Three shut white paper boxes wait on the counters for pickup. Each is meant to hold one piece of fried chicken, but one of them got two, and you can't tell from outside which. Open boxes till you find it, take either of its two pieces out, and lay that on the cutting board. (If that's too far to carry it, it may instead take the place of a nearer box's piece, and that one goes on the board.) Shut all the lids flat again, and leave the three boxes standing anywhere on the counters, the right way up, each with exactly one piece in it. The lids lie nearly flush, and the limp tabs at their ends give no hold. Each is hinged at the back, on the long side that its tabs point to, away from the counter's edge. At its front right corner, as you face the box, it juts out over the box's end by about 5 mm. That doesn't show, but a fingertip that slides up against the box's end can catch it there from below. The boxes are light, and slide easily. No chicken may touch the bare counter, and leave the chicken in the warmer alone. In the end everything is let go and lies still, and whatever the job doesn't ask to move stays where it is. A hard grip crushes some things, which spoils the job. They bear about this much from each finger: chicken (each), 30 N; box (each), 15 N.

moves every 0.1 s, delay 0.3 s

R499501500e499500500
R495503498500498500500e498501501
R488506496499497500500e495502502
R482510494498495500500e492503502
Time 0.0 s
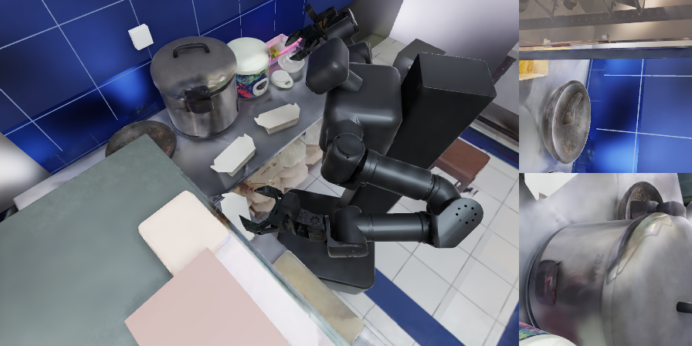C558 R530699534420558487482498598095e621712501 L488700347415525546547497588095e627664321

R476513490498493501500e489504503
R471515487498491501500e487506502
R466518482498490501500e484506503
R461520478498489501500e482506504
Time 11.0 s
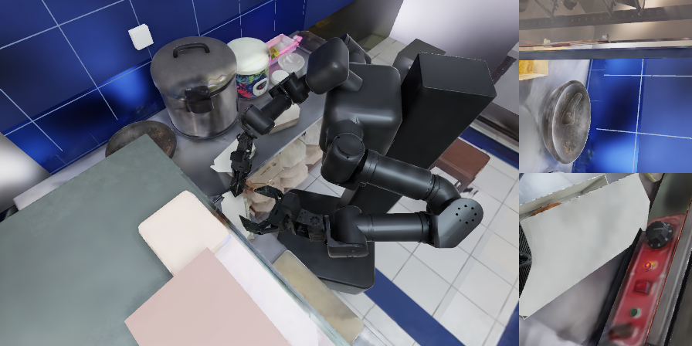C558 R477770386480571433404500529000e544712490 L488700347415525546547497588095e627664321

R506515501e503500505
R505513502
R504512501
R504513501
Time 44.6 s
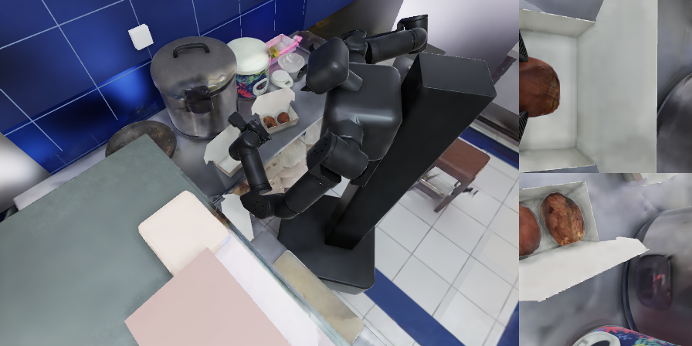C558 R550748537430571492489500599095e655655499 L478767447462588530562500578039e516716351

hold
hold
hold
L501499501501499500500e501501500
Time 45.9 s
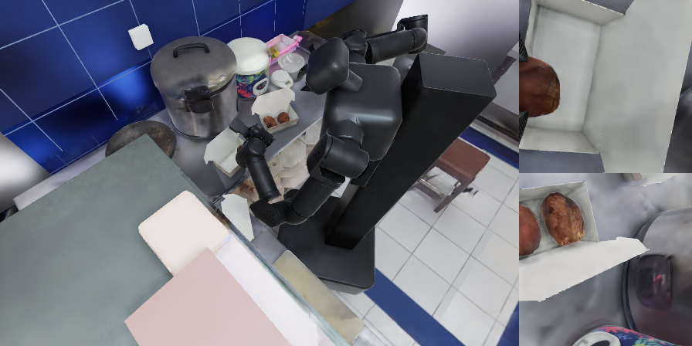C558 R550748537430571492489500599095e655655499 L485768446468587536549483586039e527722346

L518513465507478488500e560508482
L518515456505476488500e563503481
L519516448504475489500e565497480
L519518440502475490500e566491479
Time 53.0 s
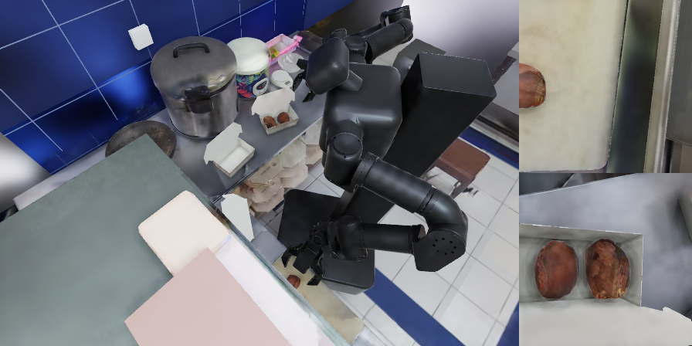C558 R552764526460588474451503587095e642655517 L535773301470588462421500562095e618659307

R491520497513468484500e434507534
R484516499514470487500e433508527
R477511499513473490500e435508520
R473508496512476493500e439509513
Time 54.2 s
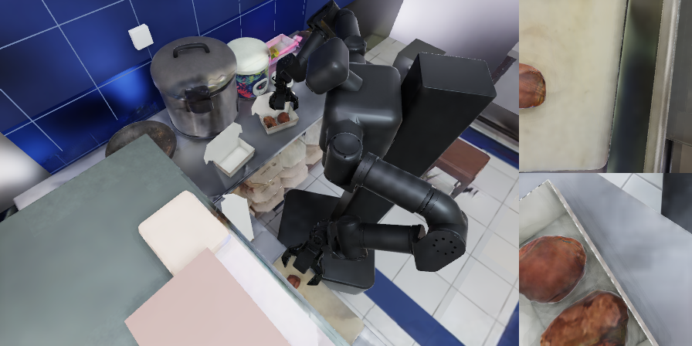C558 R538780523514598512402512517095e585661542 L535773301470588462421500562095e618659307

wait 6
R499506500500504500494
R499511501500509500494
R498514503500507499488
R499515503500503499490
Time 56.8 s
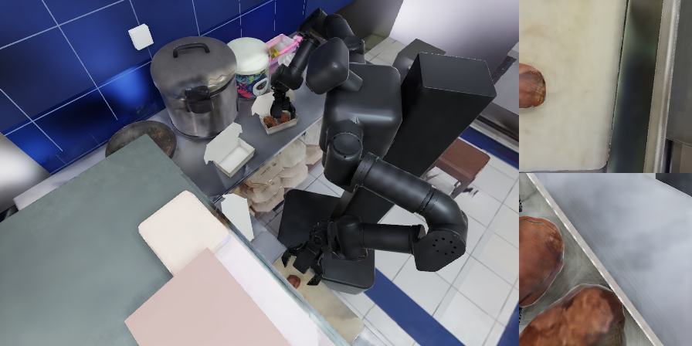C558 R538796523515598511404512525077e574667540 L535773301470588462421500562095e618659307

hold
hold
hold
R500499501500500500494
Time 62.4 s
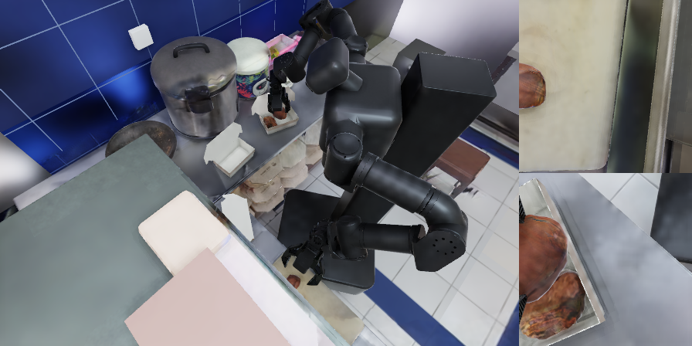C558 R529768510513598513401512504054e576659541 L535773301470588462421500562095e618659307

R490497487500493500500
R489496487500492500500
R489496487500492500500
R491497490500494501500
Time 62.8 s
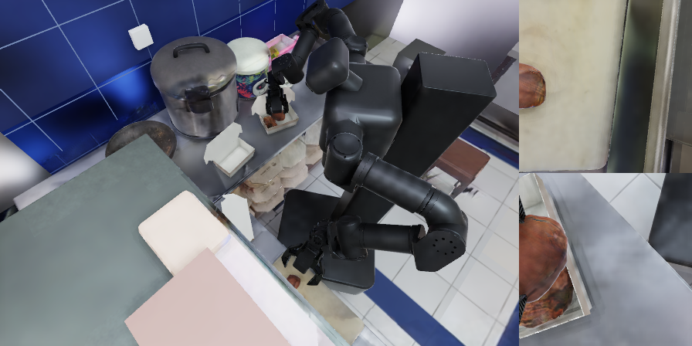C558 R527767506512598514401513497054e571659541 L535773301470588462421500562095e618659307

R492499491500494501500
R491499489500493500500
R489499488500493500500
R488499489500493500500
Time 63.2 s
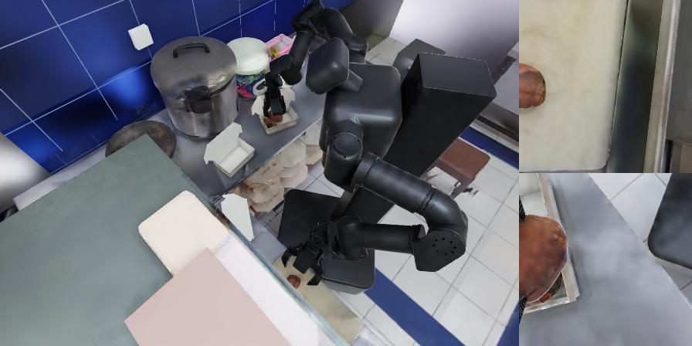C558 R523766502510598515401512488054e566659539 L535773301470588462421500562095e618659307

R488499489500493500500
R488499490501493501500
R488499489501493501500
R488500488500493500500
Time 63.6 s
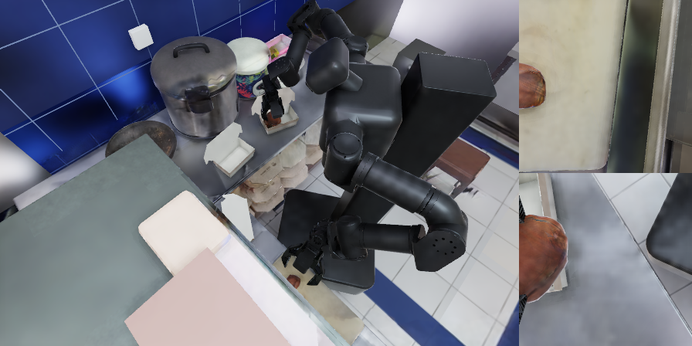C558 R520766497509598516403513478054e562658538 L535773301470588462421500562095e618659307

R488500489500493500500
R487499489500493500500
R488499488500492500500
R490499492500495501500
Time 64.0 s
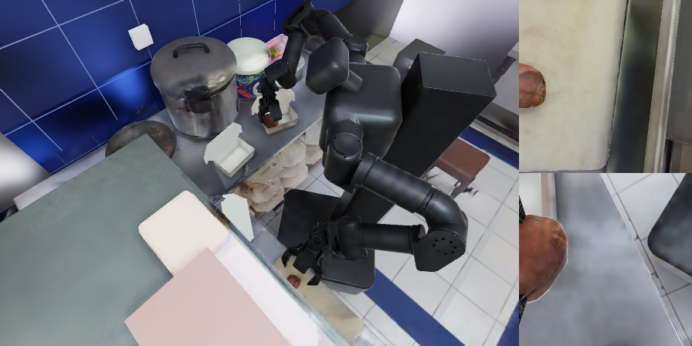C558 R516766493507598517406512469054e556658536 L535773301470588462421500562095e618659307

R490500492500495501500
R489500491500494501500
R487500488500492501500
R487499488500492500500
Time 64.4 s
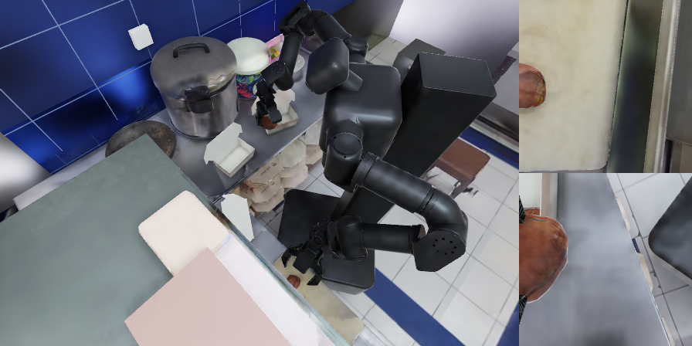C558 R513766489506598518409513461054e552658534 L535773301470588462421500562095e618659307

R487499488500493500500
R490499492500495501500
R491500492500495501500
R489500490500494500500
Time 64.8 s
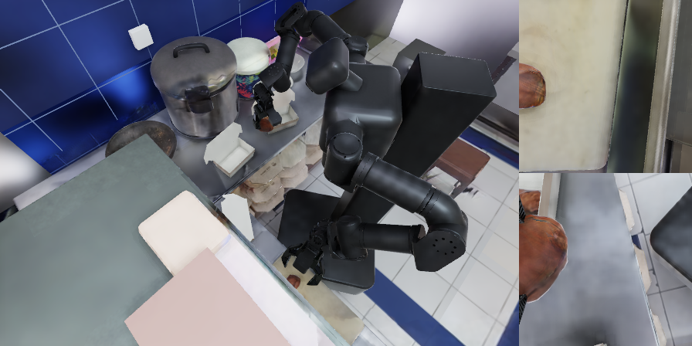C558 R509766485504598518413512451054e548658532 L535773301470588462421500562095e618659307

R487500488500493500500
R487499488500493501500
R488499488500493501500
R491499491500495500500
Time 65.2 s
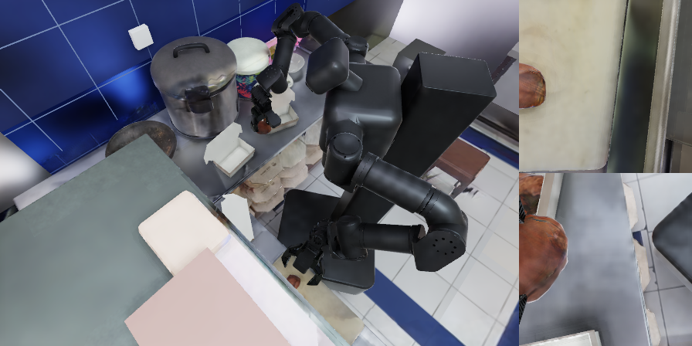C558 R506766481503598518418512445054e544657529 L535773301470588462421500562095e618659307

R490499491500495500500
R489500490500493501500
R487500488500492501500
R487499488500493500500
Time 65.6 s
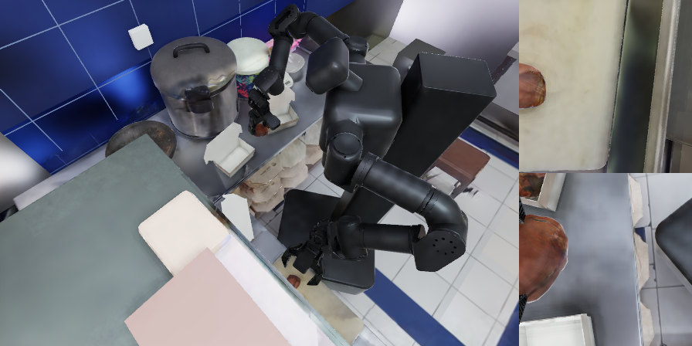C558 R502766477501598518423512438054e540657526 L535773301470588462421500562095e618659307

R487499488500493500500
R490499491500495501500
R491500491500495501500
R489500489500494500500
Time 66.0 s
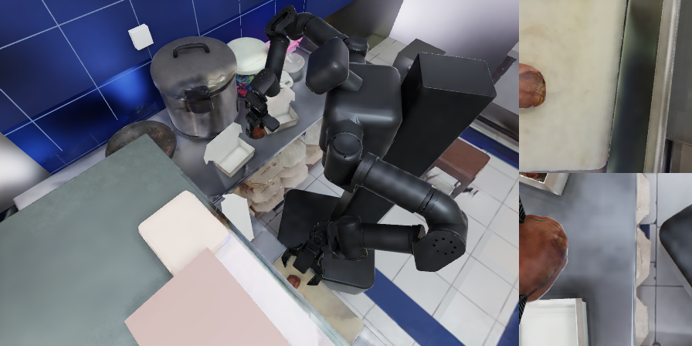C558 R498766473499598518430512430054e537656524 L535773301470588462421500562095e618659307

R487500488500493501500
R486500488500493501500
R487500488500493500500
R488500489500495501500
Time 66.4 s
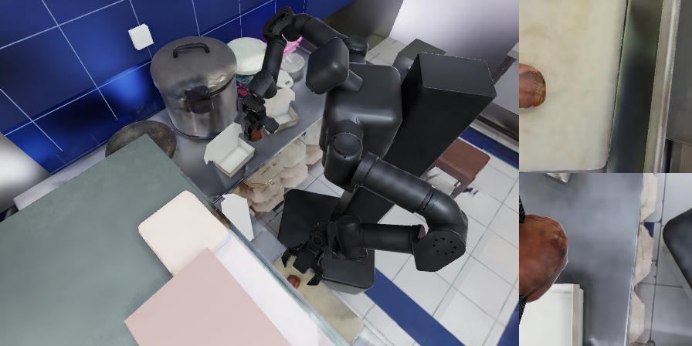C558 R495766470498598518436512425054e533656521 L535773301470588462421500562095e618659307

R488501489500495501500
R488502489500494500500
R486502488500494500500
R487502488500494501500
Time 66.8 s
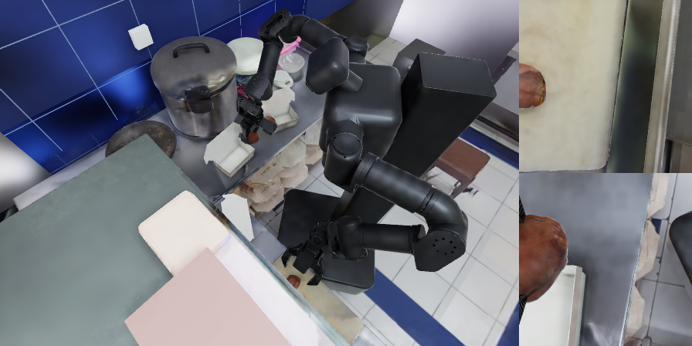C558 R491766466496598518442512419054e530656517 L535773301470588462421500562095e618659307

R488503488499494501500
R492502491499496500500
R491503492500496500500
R489504490500496500500
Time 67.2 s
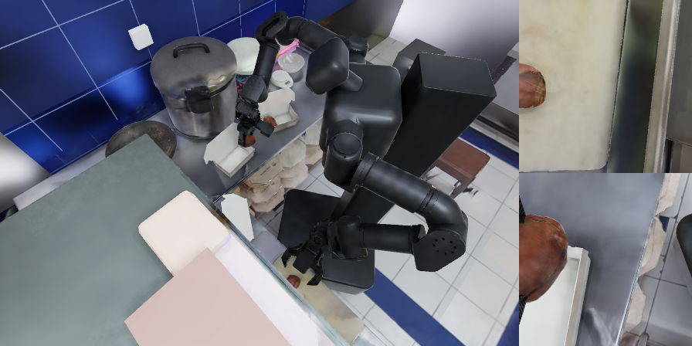C558 R487767462494598518449512415054e527656513 L535773301470588462421500562095e618659307

R488505490500496500500
R489504490500496500500
R491504491500496500500
R491503491499496500500
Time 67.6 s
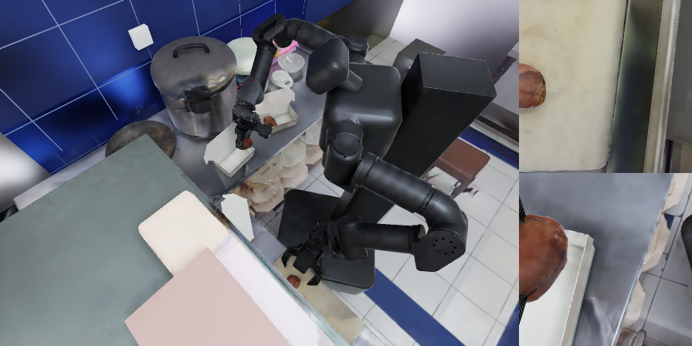C558 R483768459493598517455512412054e524656510 L535773301470588462421500562095e618659307

R494502494
R494502495500498501500
R494503494
R494503493500498500500
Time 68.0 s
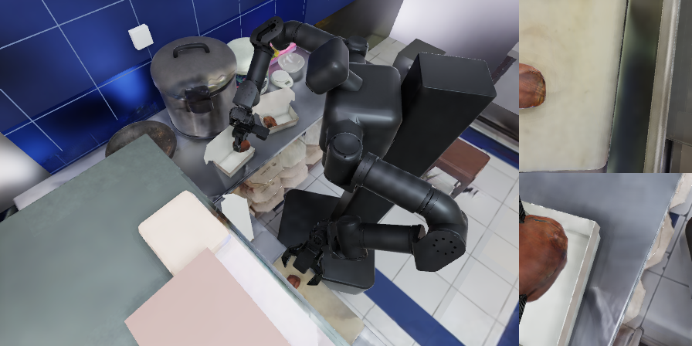C558 R480770457493598517459512410054e522657506 L535773301470588462421500562095e618659307

R495503494500498500500
R495502494499498500500
R495502495
R495502496500498500500
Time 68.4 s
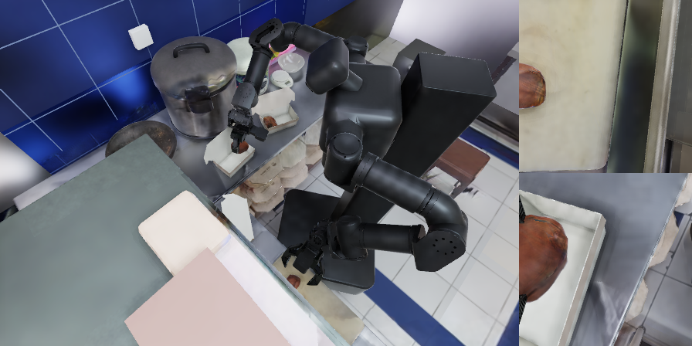C558 R478771455492598517462513409054e521658505 L535773301470588462421500562095e618659307

R496502495
R497502495
R497502496
R497502496499499500500
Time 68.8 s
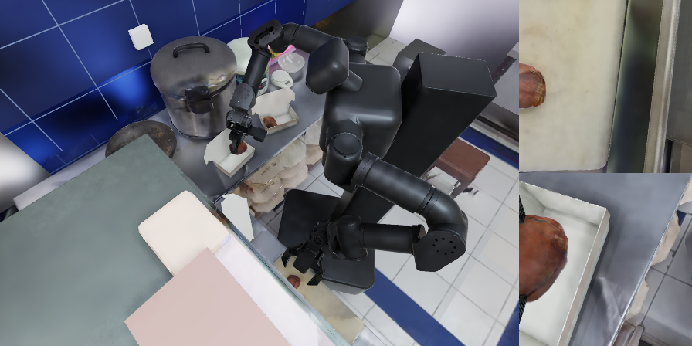C558 R476771454491598517464513408054e520658503 L535773301470588462421500562095e618659307

R497501496
R497501496500499500500
R497501496
R498501496
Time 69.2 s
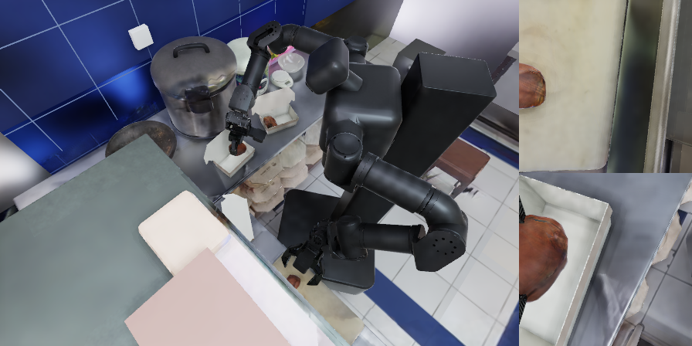C558 R475772453491598516465512407054e520658502 L535773301470588462421500562095e618659307

R498501496500499500500e501507500
R497501496e501507500
R498502496499499500500
R497502498
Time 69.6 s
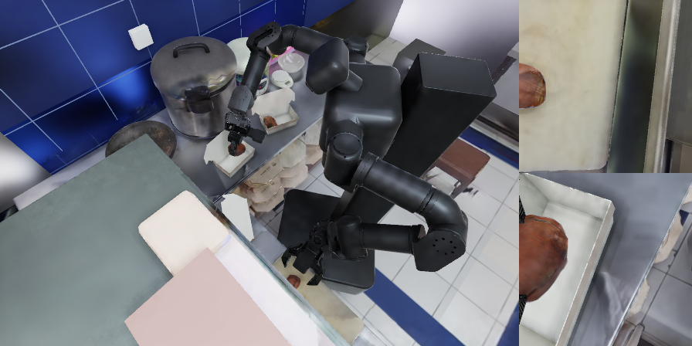C558 R474772453491598517466513407054e519659501 L535773301470588462421500562095e618659307

R497501497
R497501497
R498501496
R499501496
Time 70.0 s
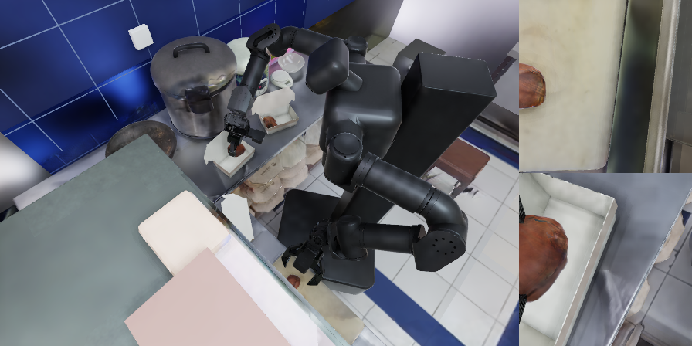C558 R474773452491598517467513406054e519660501 L535773301470588462421500562095e618659307

R500500497
R500500497
R500500497
R499500498
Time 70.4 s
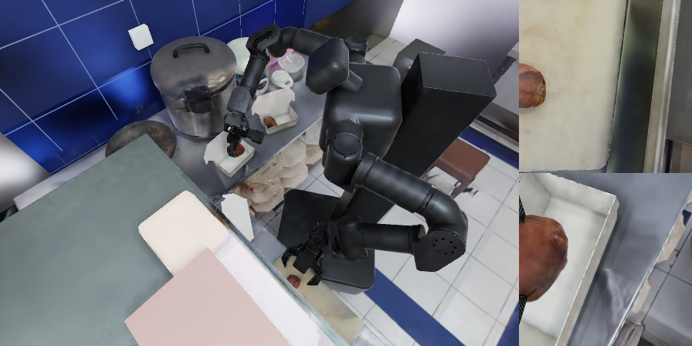C558 R473773452491598517467513406054e519661500 L535773301470588462421500562095e618659307

R500500498
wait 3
R498505501
R495511502
R495514504
R496515505
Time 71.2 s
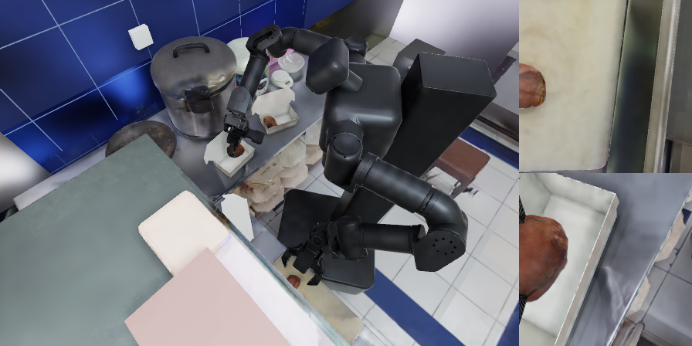C558 R473773451491598516467512406054e519661500 L535773301470588462421500562095e618659307

R497515504
R497516504
R498516504e502515498
R499514504e503514500
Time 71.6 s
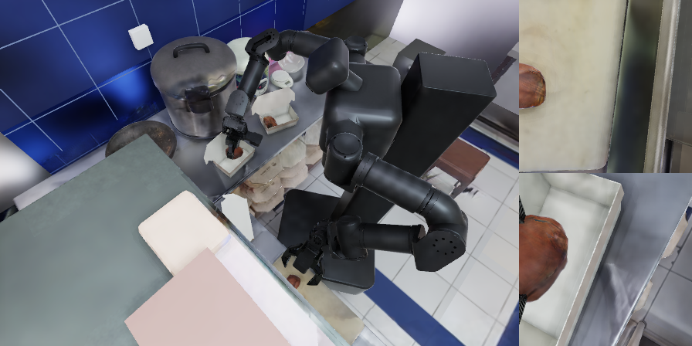C558 R471778452490598516467512406054e518664498 L535773301470588462421500562095e618659307

R501514502
R500514503
R500515502
R501512502
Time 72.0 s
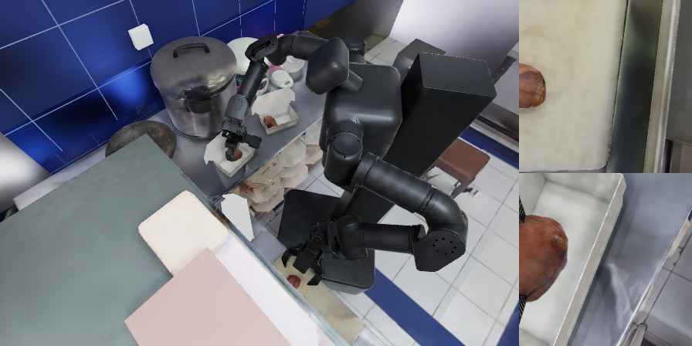C558 R470783453491598516467512406054e519668497 L535773301470588462421500562095e618659307

R501511502
R500512502
R501513503e504514500
R501512503e505514500
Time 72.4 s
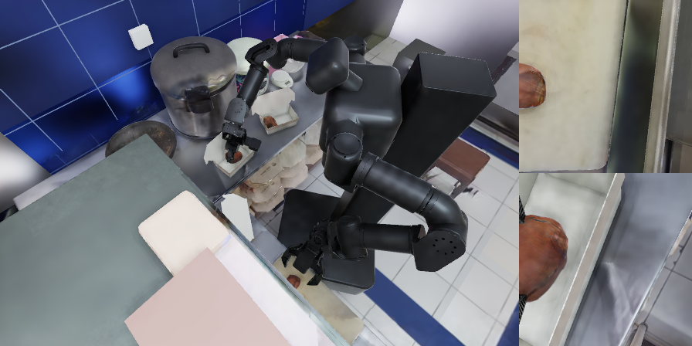C558 R469788453491598516467512406054e519672495 L535773301470588462421500562095e618659307

R502508501499500499527
R501503502500500500527
R499500502500500500522
R500500502500500500509
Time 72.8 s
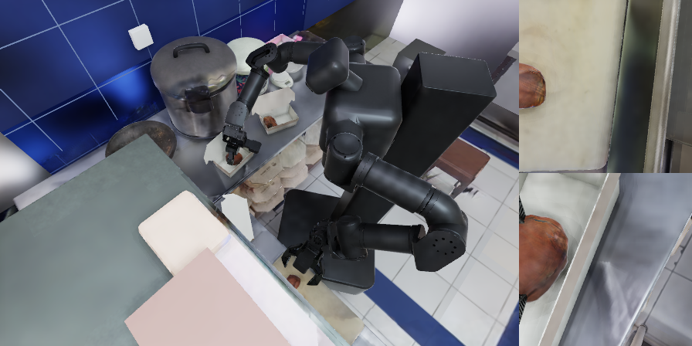C558 R470792453491598516468512406056e520675494 L535773301470588462421500562095e618659307

R500500502
R500500502
hold
hold
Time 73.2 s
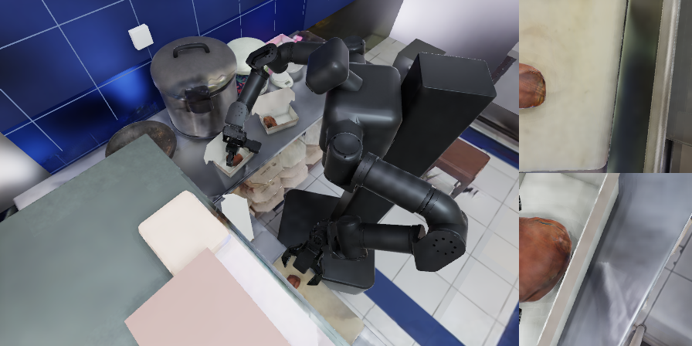C558 R469793453491598516468512406081e520676495 L535773301470588462421500562095e618659307

R500494500
R500488499
R499484499
R499488499
R500489500
R500487500
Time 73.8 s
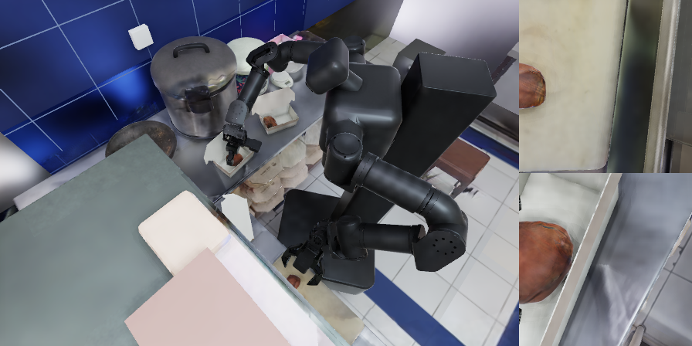C558 R470790453491598516468512406081e520675496 L535773301470588462421500562095e618659307

R499484499
R499487499e503499506
R499487499500500500494e503500506
R502487498500501500494
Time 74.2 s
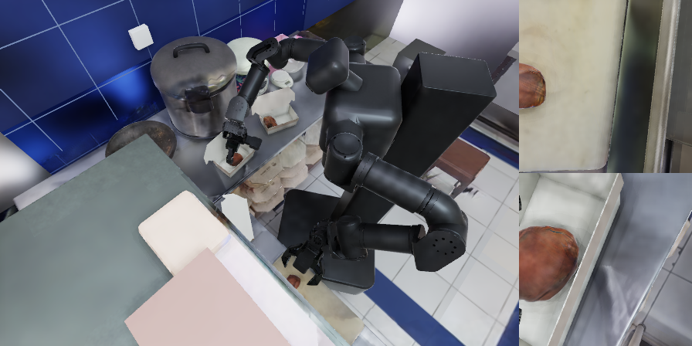C558 R470785453491598516468512406081e520672498 L535773301470588462421500562095e618659307

R502486498500500500488
R501486498500500500488
R499485500500500500488
R500485499499500500488
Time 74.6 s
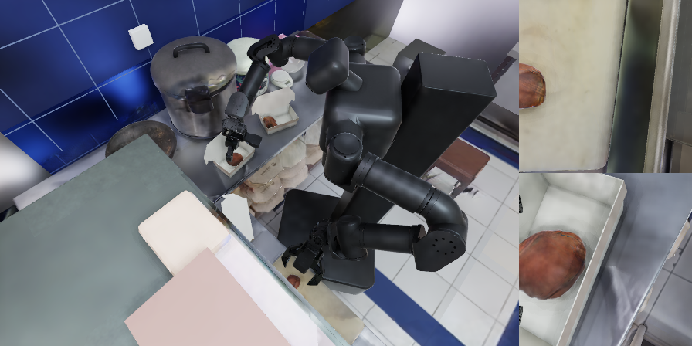C558 R470780453491598516468512406076e521671500 L535773301470588462421500562095e618659307

R499484499500500500488
R500485499500500500488
R500490499500500500488
R500496500500500500488
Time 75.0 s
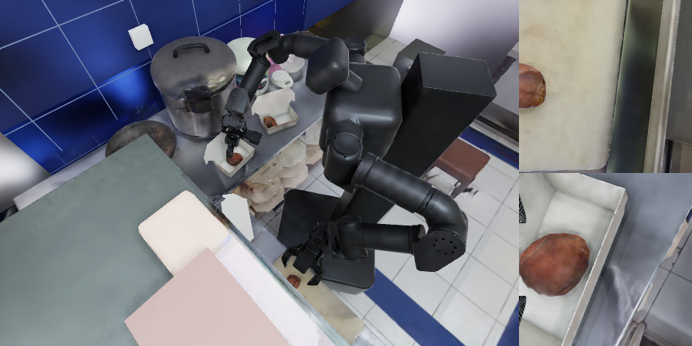C558 R470775452491598516468512406061e521668502 L535773301470588462421500562095e618659307

R500499500500500500488
R500500500500500500488
R500500500500500500488
R500499500500500500488
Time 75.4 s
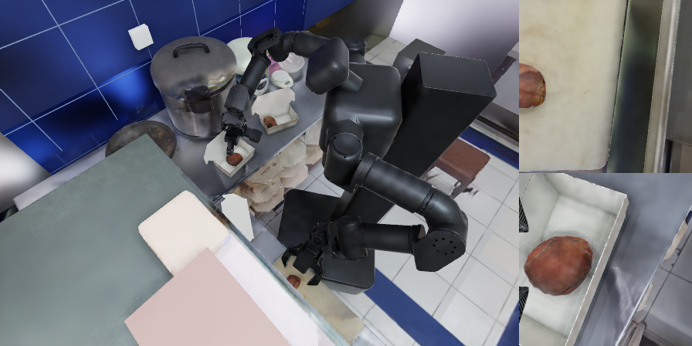C558 R470772452491598516468512406046e521667502 L535773301470588462421500562095e618659307

R499499500500500500488
R499500500500500500488
R500500500500500500488
R500500500500500500488
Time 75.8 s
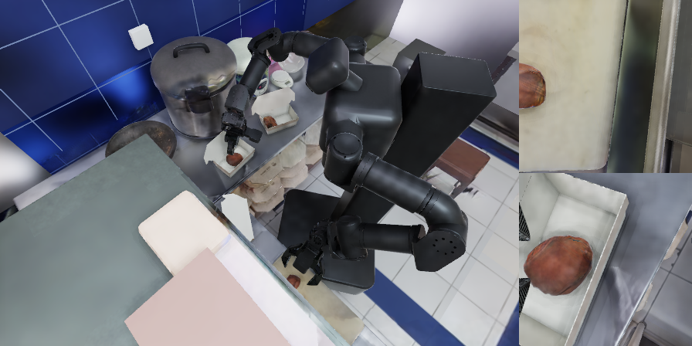C558 R470772452491598516468512406032e521667502 L535773301470588462421500562095e618659307

R500500500500500500488
R500500500500500500490
R500500500500500500492
R500500500500500500493
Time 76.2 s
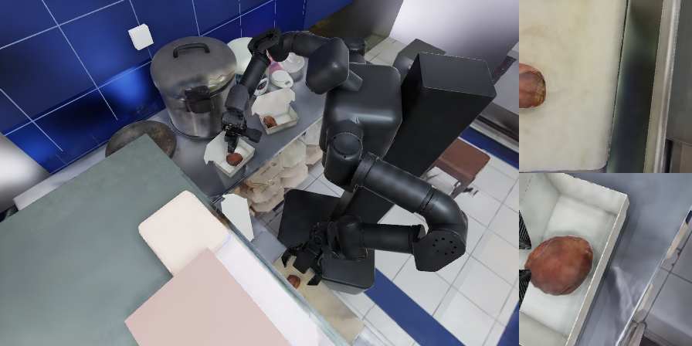C558 R470772452491598516468512406017e521667502 L535773301470588462421500562095e618659307

R500500500500500500495
hold
hold
hold
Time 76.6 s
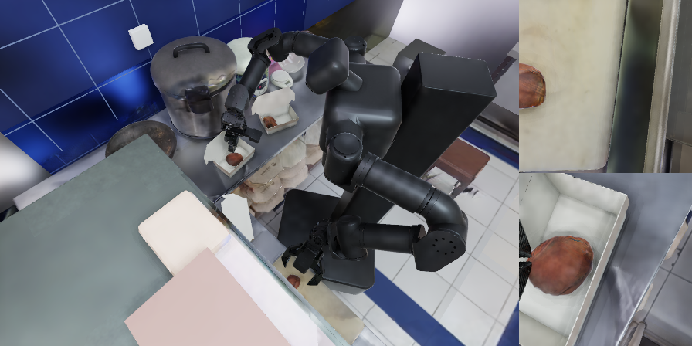C558 R470772452491598516468512406003e521667502 L535773301470588462421500562095e618659307

R499495503499503501500
R497490505499505501500
R496487507499506501500
R496486507498506502500
R497487507498505502500
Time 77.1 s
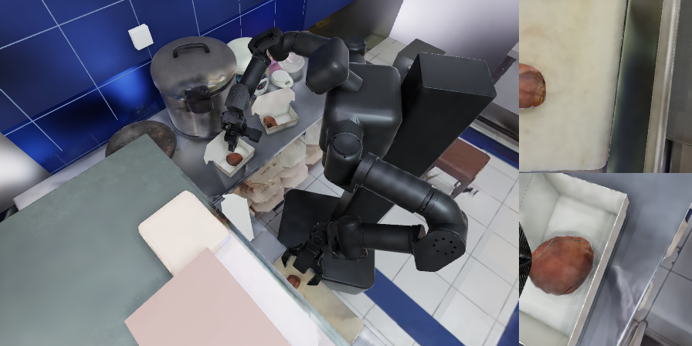C558 R470771453491598516466512407000e522666503 L535773301470588462421500562095e618659307

R497487508499505502500
R496487508499506502500
R496487507498506501500
R496487507498506501500
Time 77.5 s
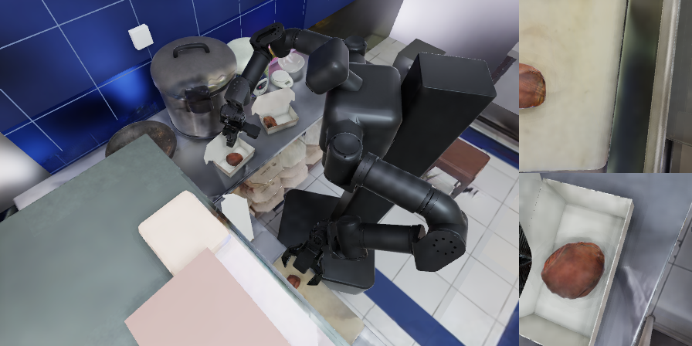C558 R469765455490598514458509410000e523664507 L535773301470588462421500562095e618659307

R496487507499505502500
R497487507499505502500
R497487508498506502500
R496486508498506502500
